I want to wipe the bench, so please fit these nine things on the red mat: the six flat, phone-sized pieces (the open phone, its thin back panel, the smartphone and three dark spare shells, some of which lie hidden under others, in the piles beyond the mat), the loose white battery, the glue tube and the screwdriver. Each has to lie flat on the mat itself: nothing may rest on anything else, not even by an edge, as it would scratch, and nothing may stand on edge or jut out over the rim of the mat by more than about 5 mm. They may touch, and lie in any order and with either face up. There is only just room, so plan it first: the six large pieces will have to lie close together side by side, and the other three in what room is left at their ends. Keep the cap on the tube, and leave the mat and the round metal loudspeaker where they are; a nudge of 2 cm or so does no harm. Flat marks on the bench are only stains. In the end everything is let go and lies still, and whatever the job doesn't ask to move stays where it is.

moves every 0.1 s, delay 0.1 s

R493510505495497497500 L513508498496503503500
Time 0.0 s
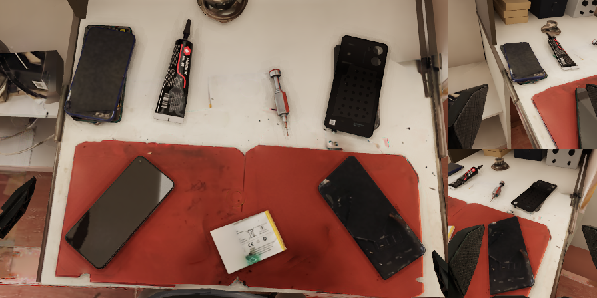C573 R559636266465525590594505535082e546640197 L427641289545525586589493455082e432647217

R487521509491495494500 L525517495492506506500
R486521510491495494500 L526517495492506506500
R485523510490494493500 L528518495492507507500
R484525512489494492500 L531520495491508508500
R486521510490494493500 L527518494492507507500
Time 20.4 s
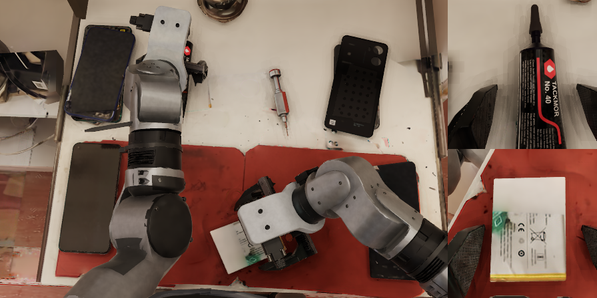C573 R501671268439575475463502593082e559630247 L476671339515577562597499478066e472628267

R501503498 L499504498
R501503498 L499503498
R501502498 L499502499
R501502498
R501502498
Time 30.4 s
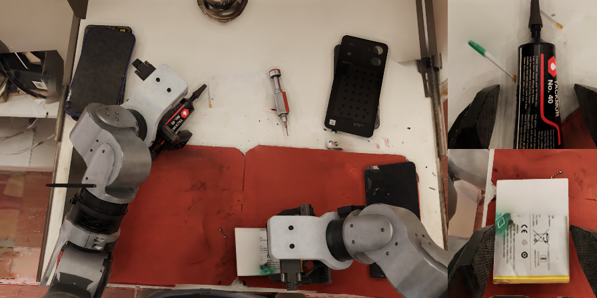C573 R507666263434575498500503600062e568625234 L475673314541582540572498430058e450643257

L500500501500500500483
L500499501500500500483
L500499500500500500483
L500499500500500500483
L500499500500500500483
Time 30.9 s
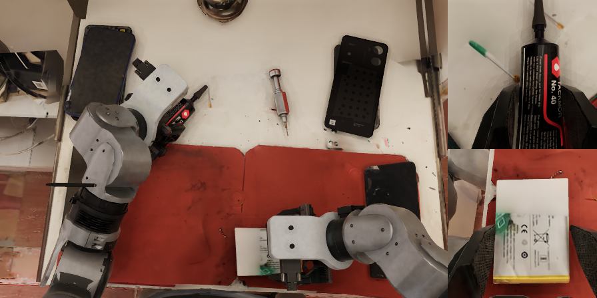C573 R507666263434575498500503600062e568625234 L474673314541582540572498430033e450643257

L500499500500500500492
L500500500501500500492
L500498500501500500492
L500496501
L500495500500502500490
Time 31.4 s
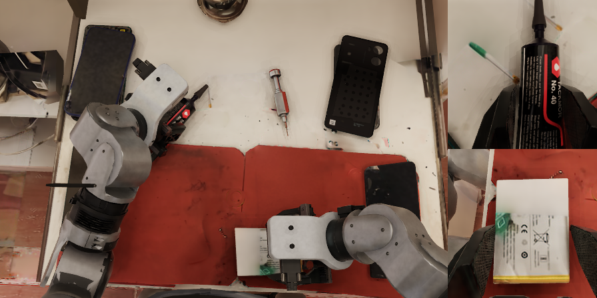C573 R507666263434575498500503600062e568625234 L475672314541582540572498430033e449643257

L499492500500503501490
L500487500500505500490
L501485499500506500490
L501489499500505500490
L501495499
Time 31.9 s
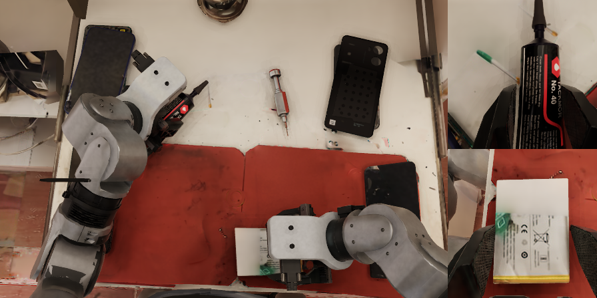C573 R507666263434575498500503600062e568625234 L474667314543582538567499426033e447641259

hold
hold
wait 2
R501501499 L501500487500507499490
R502502499 L503500473500514498490
R502502499500501499490 L505500463501519498490
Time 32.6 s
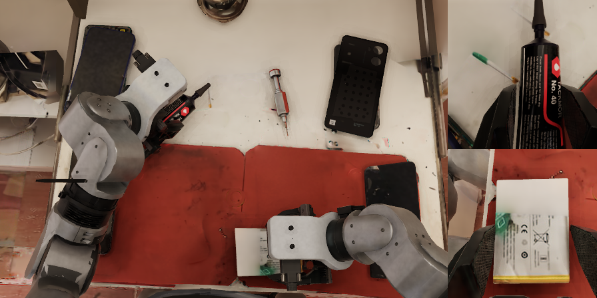C573 R507666263434575497499503600062e568625234 L474667312545582535563498423033e445641258

R503502499 L509499461501521497490
R503502499500503499490 L508498461502521497490e475501480
R503501498 L507498461501521497490e474498480
R503501500 L508499459501521497490
R503501499500502500490 L511499459500522496490
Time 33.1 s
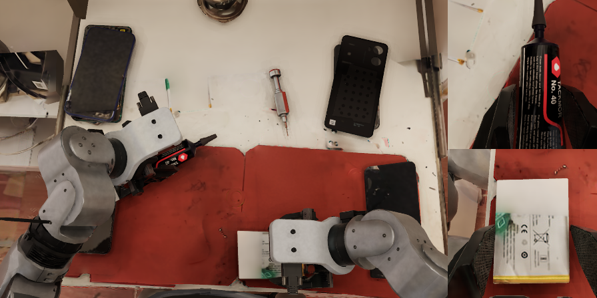C573 R508667262434576499502504600062e568625232 L476667294557580519535498406033e434642249

R502501499 L507499461501521497490
R502501499 L505498462501520497490
R501500498500501500490 L505499461501520497490e480492480
R502501498 L505499461501520497490e478488481
R502501498500502500490 L506500462500518497490
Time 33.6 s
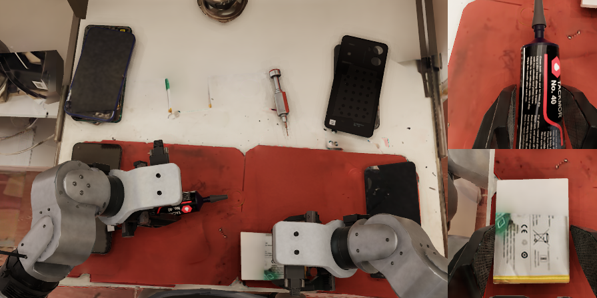C573 R509668261434576500504504600062e569624231 L477667277561579502504499400033e428642241

R502501498 L508501466500514496490
L505502473500510498490
L502502482500506499490e490491491
R500500499 L501502486e490490492
R500500499500501500490 L501504485
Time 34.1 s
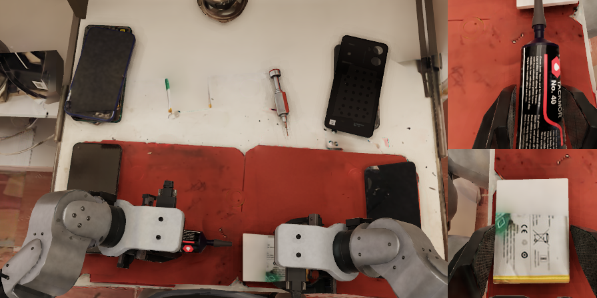C573 R509668261435576501506504600062e569624230 L479667267563577493489500401033e423639236

R501500499 L503504486
L501504488
L499504491
R500501499 L499504492
L499504492
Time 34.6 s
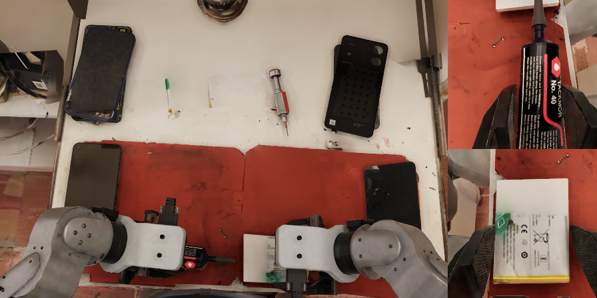C573 R509668261435576502506504600062e569624229 L480668262564576492488499401033e421638233

Re502495501 L499504492e496495494
Re502495501 L498504493e495495494
L499503494
L501502495
L499502497
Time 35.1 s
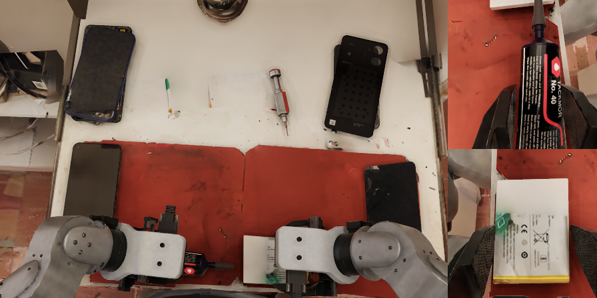C573 R509669260435576501506504600062e569623230 L480668261564577493488501401033e420636232

L499503497
L499503497
L499503497
L499502498
hold
hold
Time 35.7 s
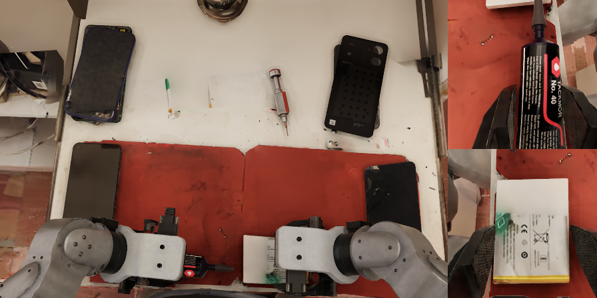C573 R509669260435576502507504600062e569623230 L480669260564577492488499401033e420636231

hold
hold
R500501498 L499501497500501500490
R500501497 L499502495
R499501496 L499502494
R499501496 L500501496
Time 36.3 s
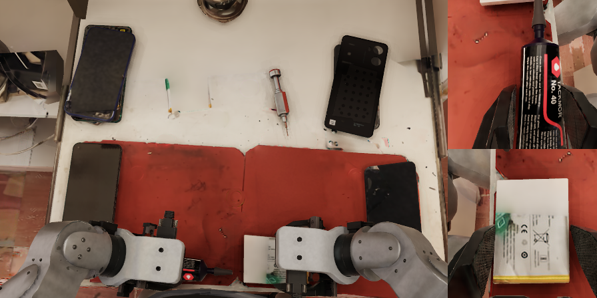C573 R510669260435576502507503600062e570623230 L479670259564577491488498401033e419636230

R499503497 L500502498
R500506497 L500504499
R500505498 L500504500
R500505499 L500504500
R500504500 L500504500
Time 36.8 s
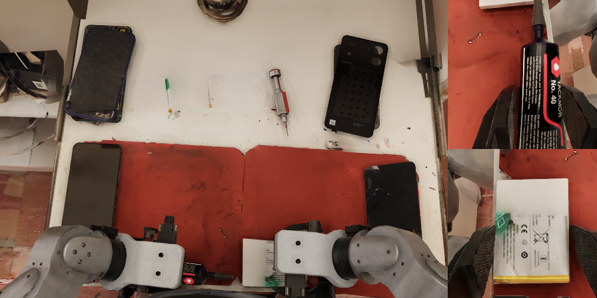C573 R509670259434575501507504600062e569623229 L480670257564576491487498401033e419636228

R500504499 L499504500
R500503499 L499504500
R500502499 L499503500
L499502500
L499502500
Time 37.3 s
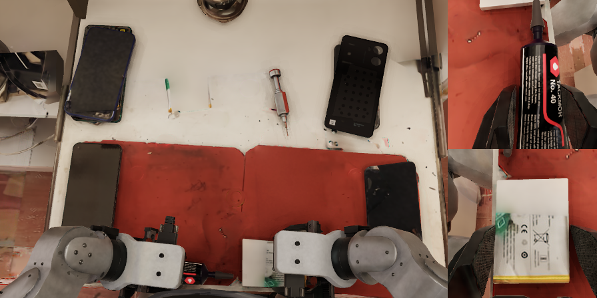C573 R509671259434575502507504600062e569623229 L480671258564576491487499401033e419636228

L499502500
hold
hold
hold
hold
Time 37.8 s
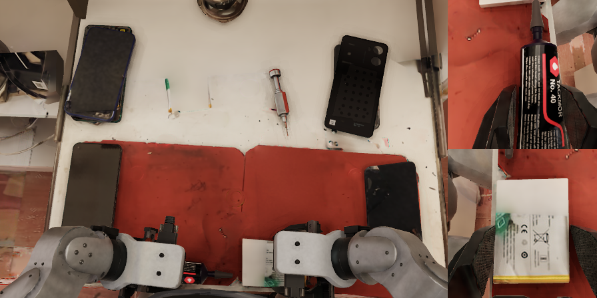C573 R509671259434575502506503600062e569623229 L479672258564577491488499401033e419636228

hold
R500501500499500500521 L500500500500501500533
R500501500499500500521 L500500500500501500533
R500500501500501500515 L501500500501501499524
R500500500500500500500 L500500500500500500506
R500500500
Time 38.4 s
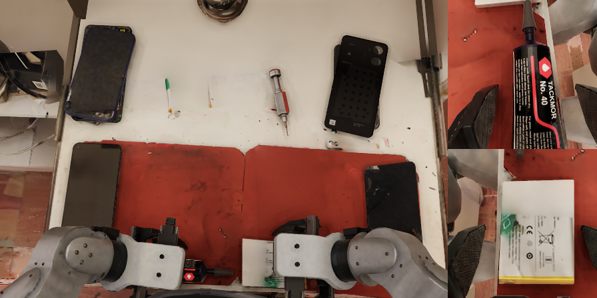C573 R509671258434575500505505600081e569624229 L480672257564576490486498401064e419636228

hold
hold
R500496500 L500496500500500500517
R500492500 L500492500500500500517
R501487507500504499493 L499481506501499500510
